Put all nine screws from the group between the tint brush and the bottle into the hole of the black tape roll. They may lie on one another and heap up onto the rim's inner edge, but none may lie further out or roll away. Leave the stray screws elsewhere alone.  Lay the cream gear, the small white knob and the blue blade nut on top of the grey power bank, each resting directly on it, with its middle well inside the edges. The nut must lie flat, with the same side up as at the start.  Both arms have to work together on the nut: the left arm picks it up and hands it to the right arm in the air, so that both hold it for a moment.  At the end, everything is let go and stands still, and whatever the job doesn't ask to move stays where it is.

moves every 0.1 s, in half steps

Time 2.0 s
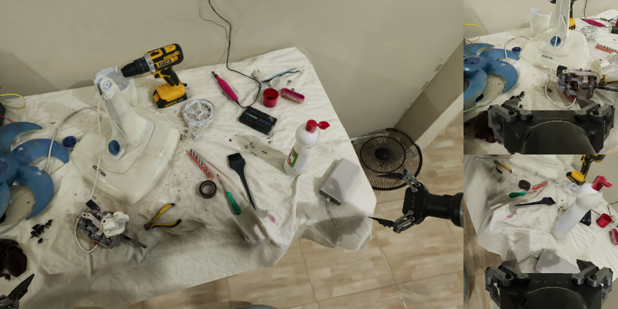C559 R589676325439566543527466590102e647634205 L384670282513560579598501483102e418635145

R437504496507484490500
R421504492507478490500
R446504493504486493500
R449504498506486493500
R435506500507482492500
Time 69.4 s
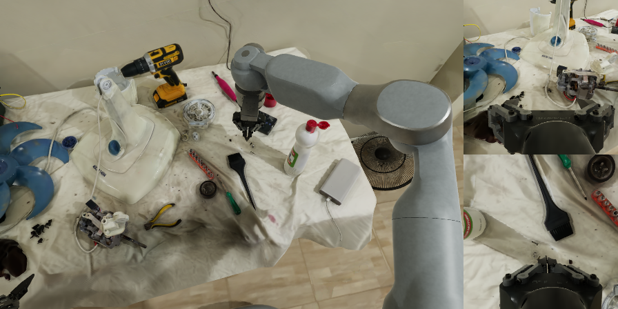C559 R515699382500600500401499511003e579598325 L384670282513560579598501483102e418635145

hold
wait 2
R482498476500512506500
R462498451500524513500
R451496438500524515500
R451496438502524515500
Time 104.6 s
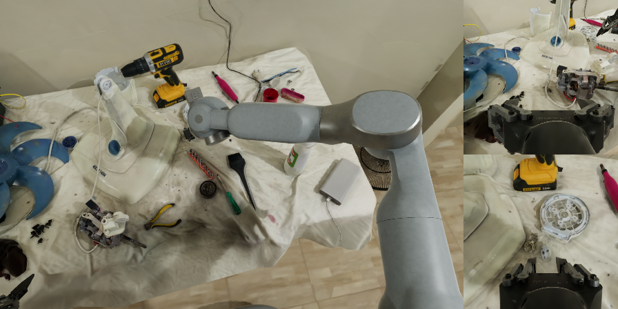C559 R474699388481588544592500539034e571604327 L384670282513560579598501483102e418635145

hold
hold
R501508504500488500500
R500516508500474500500
R505522510500472500500
R504522509500474500500
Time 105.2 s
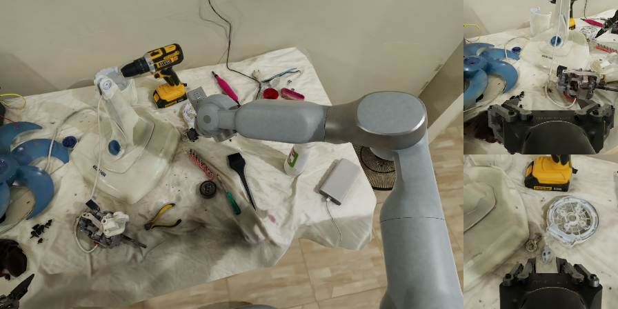C559 R474701389474587541585500553034e573605327 L384670282513560579598501483102e418635145

R499528512500484500500
R497532516e481502501
R495534511e473500500
R492526512
R495514509501500498476
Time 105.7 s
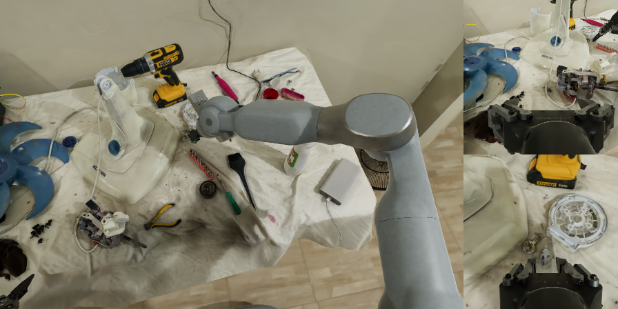C559 R473708392472587539581500559030e570606327 L384670282513560579598501483102e418635145

R497508503501500498476
R498502499500498500483
R501502498500498500492
R502502499500500500492
R501502498500500500492
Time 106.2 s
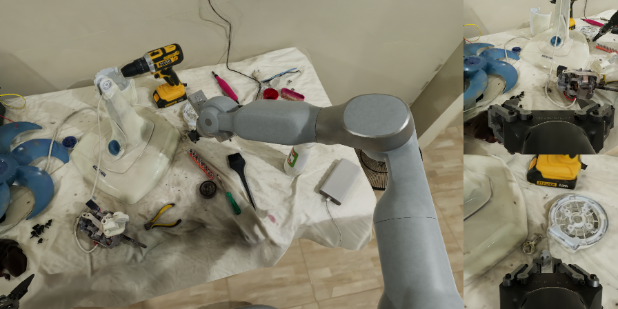C559 R472709393472587540581500559018e570606327 L384670282513560579598501483102e418635145

R499486498
R498470499
R498438501
R499418502
R497444503e500458492
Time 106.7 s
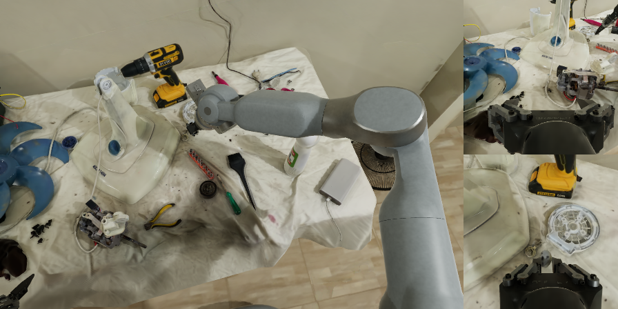C559 R472698392471587539581500559018e571601326 L384670282513560579598501483102e418635145

R498480501e495476496
hold
hold
R496498499
R496498499
hold
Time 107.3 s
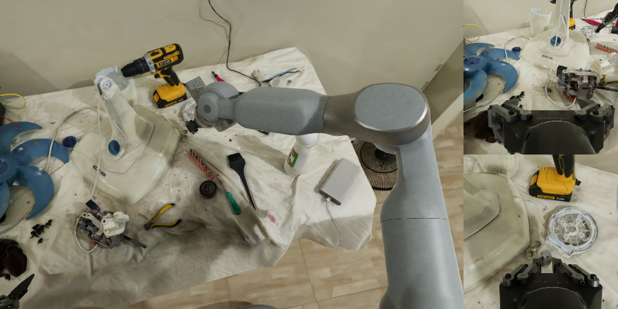C559 R472697392471587539581500559018e571598325 L384670282513560579598501483102e418635145

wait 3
R522498481500502500490
R547496462
R542498469499502498490
R541498468499504498490e532472489
R547494460e542466485
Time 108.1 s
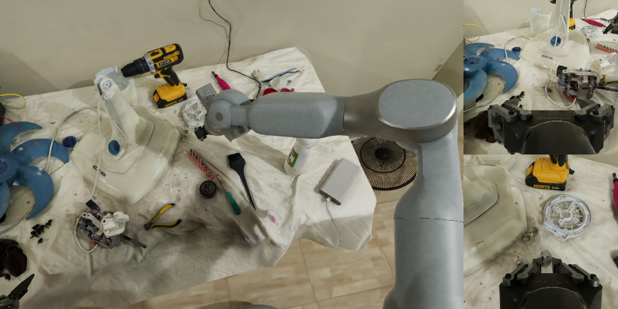C559 R479696386472588540582500557018e578594324 L384670282513560579598501483102e418635145

R562494453501504498490
R541498466
R539498466500502500490
R551496461
R560496453500504500490e551472475
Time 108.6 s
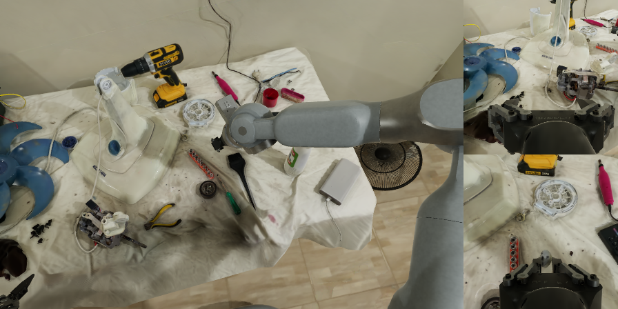C559 R493694375473587541584500554018e592589320 L384670282513560579598501483102e418635145

R539496466e530474482
R541496466501502498490
R553496461500504500490
R560496451498506499490
R541496466
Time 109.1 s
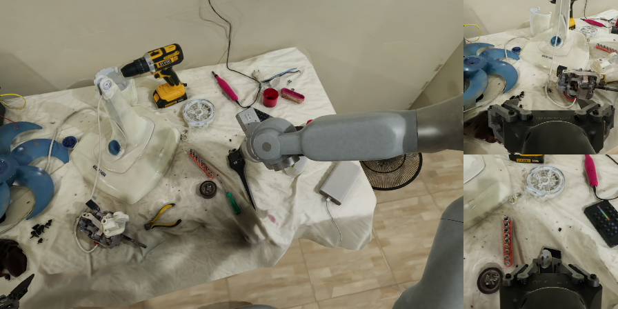C559 R505693365475588542586500551018e602585314 L384670282513560579598501483102e418635145

R537496467
R550496463500504500490
R560496453
R539496466
R542496471501504498490
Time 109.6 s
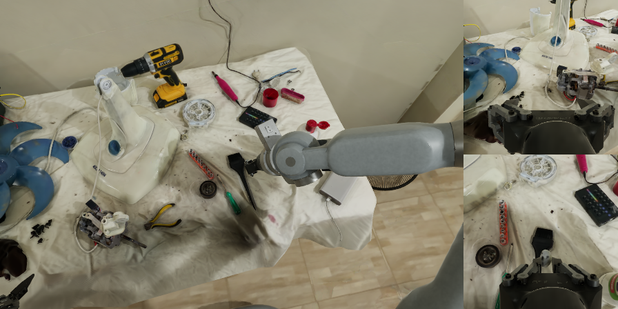C559 R516692356476588542587500549018e613584308 L384670282513560579598501483102e418635145

R555496468
R564496460500504500490
R544498471
R545498476500504500490
R561498476
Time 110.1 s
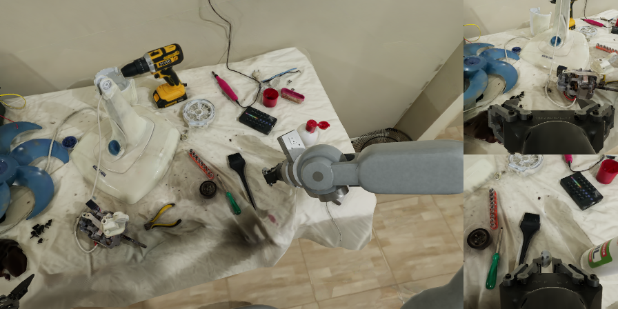C559 R529691349478587543589500546018e626586298 L384670282513560579598501483102e418635145

R571500471500504500490
R546500478
R546500484500504500490
R564500489501506498490
R575502486500506500490
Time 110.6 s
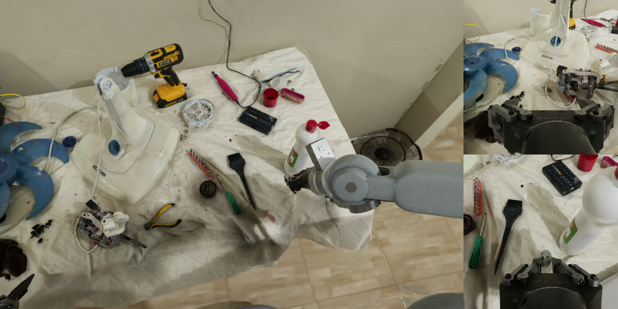C559 R544691345480588544590499543018e639592284 L384670282513560579598501483102e418635145

R548500491
R547502495499506502490
R563502500e540538433
R573504500500506500490e544554419
R549500502
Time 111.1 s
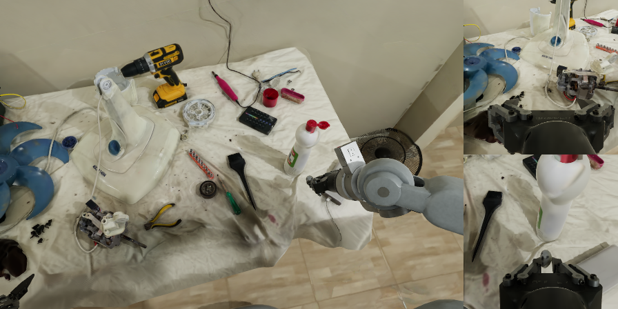C559 R559692343481588544591500540018e650602267 L384670282513560579598501483102e418635145

R548500506499506502490
R565502506
R571504508501506502490
R550500508e502456463
R554510507502506499490e493428473
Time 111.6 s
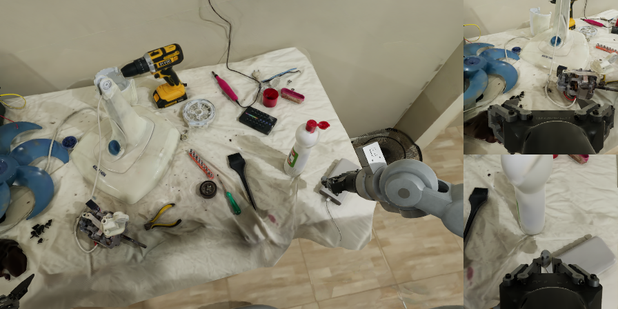C559 R570693344481587545592501538018e653604256 L384670282513560579598501483102e418635145

R554518507501506496490
R537518502
R522518502e485448510
R514522502e482446520
R515526500
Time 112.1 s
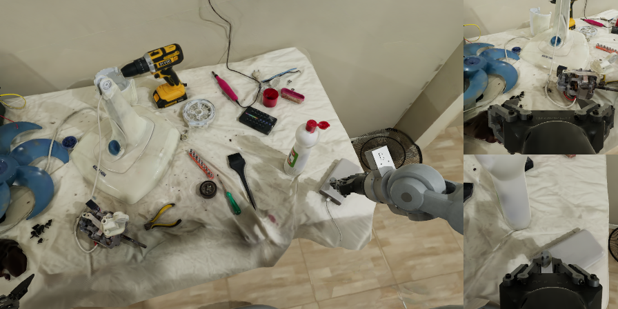C559 R576698344483587545593500536018e650590257 L384670282513560579598501483102e418635145

R508516500
R503510503e487470517
R503512503e481462522
R506514500
R504514499
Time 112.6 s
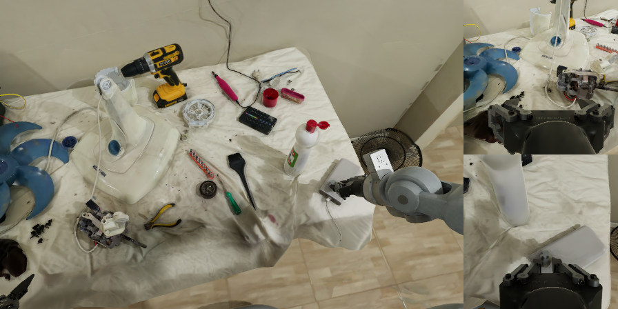C559 R577701344483588545593500537018e648586260 L384670282513560579598501483102e418635145

R501512502
R501512502e489484516
R503506503e487476517
R506504500498500499514
R504504501498502499513
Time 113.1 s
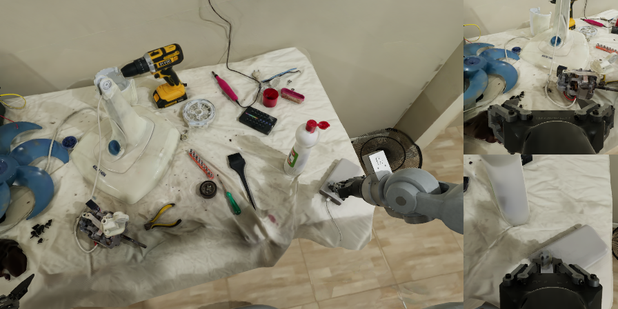C559 R577703345482588545593500536024e647584262 L384670282513560579598501483102e418635145

R504504501500502500510
hold
hold
hold
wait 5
R502472494500498500500
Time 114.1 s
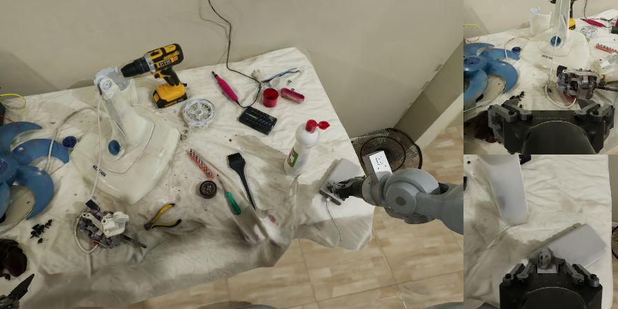C559 R577702344482588545593500536030e646584262 L384670282513560579598501483102e418635145

R502444486
R474444488502496499500
R446460491502494499500e482472513
R438472490502494501500e480476525
R437486494
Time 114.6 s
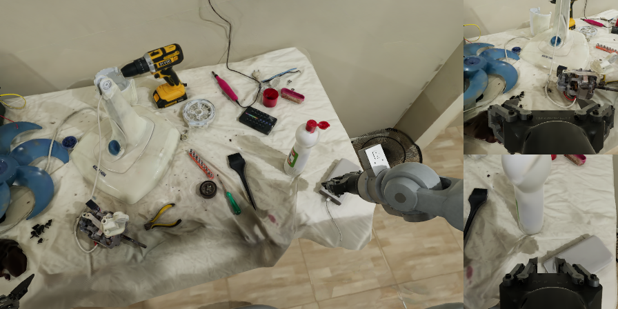C559 R568692343481587546592500538030e642576262 L384670282513560579598501483102e418635145

R430496496500496500500
R424498495500494500500
R426498497502494501500
R423500498502494501500
R425502499
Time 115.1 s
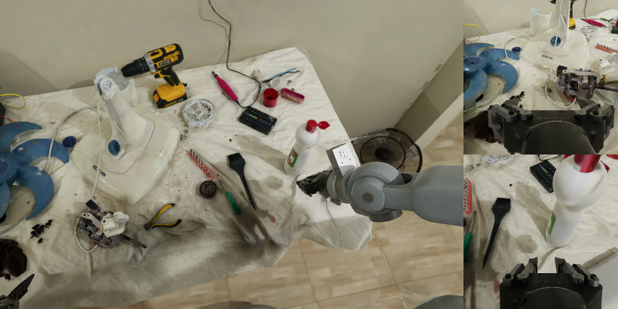C559 R549691343479586547591501540030e634573278 L384670282513560579598501483102e418635145

R428502504501494498500
R430502511501494498500
R431502515500494500500
R429502521
R431502524502496501500
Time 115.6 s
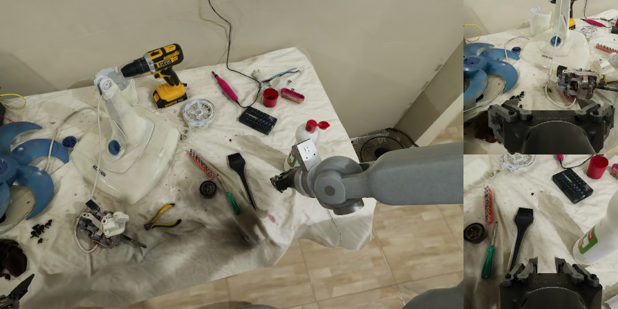C559 R531691347477586546590501544030e618570294 L384670282513560579598501483102e418635145

R432502526
R435504529502496499500e446512551
R434504535e451518548
R434506533500496500500
R436504535
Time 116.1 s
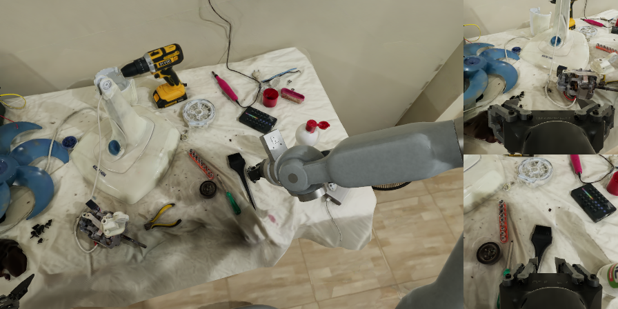C559 R515692354475585546588500547030e604572306 L384670282513560579598501483102e418635145

R437504538502496501500
R436506540
R439506538e458530536
R438506540502496501500e463536533
R438506542
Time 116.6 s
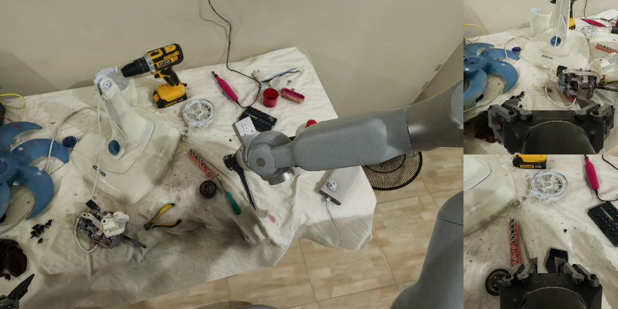C559 R499693365474584547587500549030e592577314 L384670282513560579598501483102e418635145

R436506540
R436504540500496500500
R436504540e465540527
R438504542502498501500e469548528
R436506540501498502500
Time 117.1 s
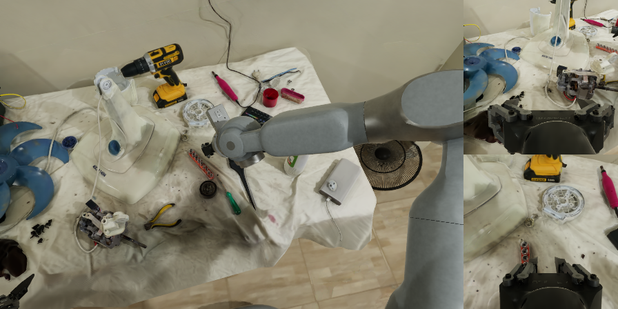C559 R484695375472584547586500551030e581585320 L384670282513560579598501483102e418635145

R439506538501496502500
R462502524
R469504522e487538515
R465506521e485546516
R463508520
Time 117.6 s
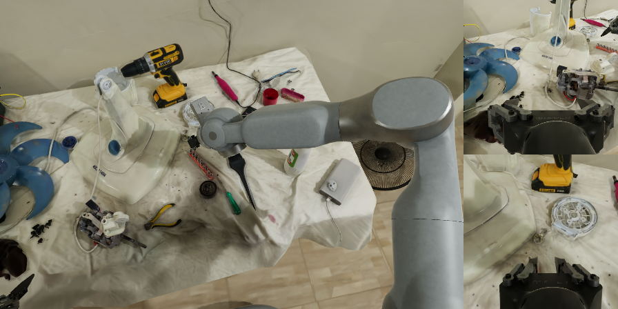C559 R474696381471584547585500553030e575593324 L384670282513560579598501483102e418635145

R470504518502498501500
R477504516
R486504506e496524507
R488506505e500528506
R490508505
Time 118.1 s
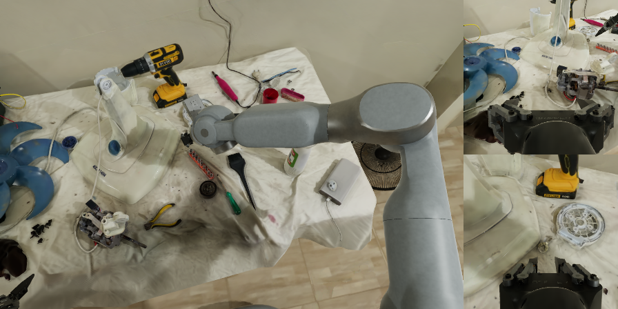C559 R469697385470583547584500554030e572597325 L384670282513560579598501483102e418635145

R492508506
R491506504
R489508503500496500500
R491508504e499520504
R493508504e499522504
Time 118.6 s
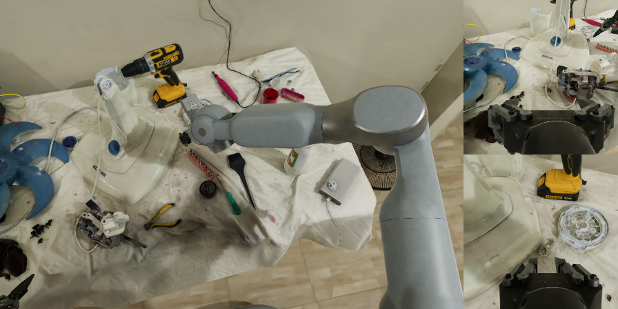C559 R467699386470583547584500555030e570600326 L384670282513560579598501483102e418635145

R496504501
hold
hold
hold
R493516508
R487532515
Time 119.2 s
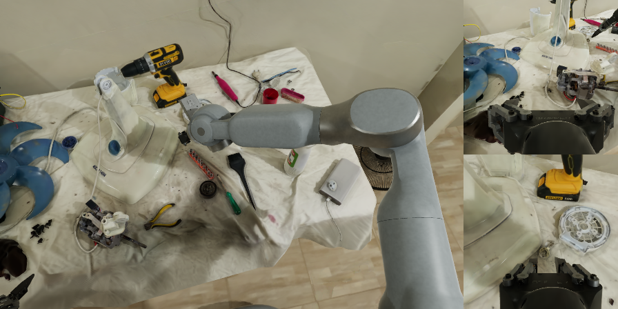C559 R466700388470583547584500555030e569602326 L384670282513560579598501483102e418635145

R487538517
R489534516
R491530516
R492528514e487532502
R496516507500500500471e495524503
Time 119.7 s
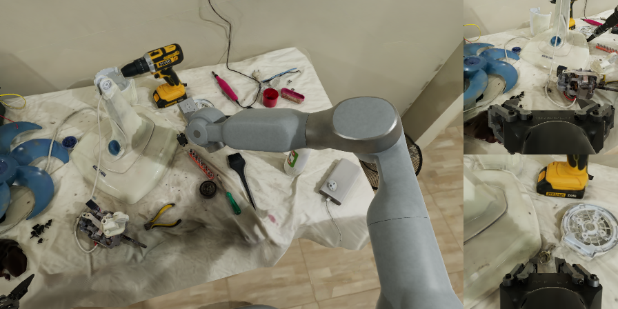C559 R464708391470583547584500555025e565608327 L384670282513560579598501483102e418635145

R496506501500500500471
R498500499500500500481
R498500499500500500481
R500500500500500500481
R500484500
R500468500
R498438499
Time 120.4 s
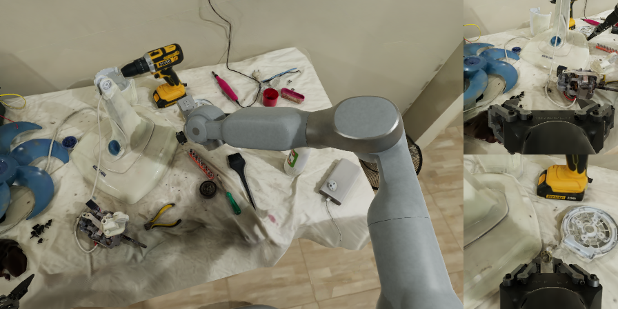C559 R464704391470583547584499555020e566607327 L384670282513560579598501483102e418635145

R498422499
R498446501
R499482502
R503502497
R501502496
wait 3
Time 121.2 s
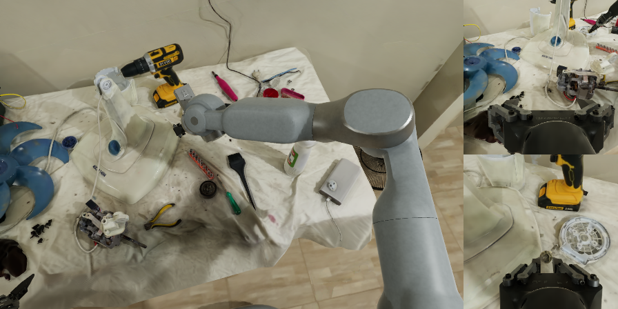C559 R463696391470583547584500555020e568602326 L384670282513560579598501483102e418635145

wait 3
R523498480500496500490
R545496461500492500490
R534496470500494500490
R530496463500492500490
R539494453500488500490
